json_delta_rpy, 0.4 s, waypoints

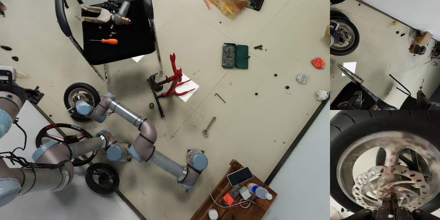R 369 667 194, 30 63 -72, -88 -10 -46, 10. L 296 501 803, 61 50 -62, 23 63 74, 88. Camera 109 -94 1334, 21 6 -98, 8 -100 -4

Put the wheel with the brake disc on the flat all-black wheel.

{"right": {"position": {"x": 0.3, "y": 0.2, "z": -0.8}, "rotation": {"roll": 0.2, "pitch": -0.3, "yaw": 0.0}, "grip": 0.45}, "left": {"position": {"x": 0.7, "y": 0.8, "z": -0.3}}}
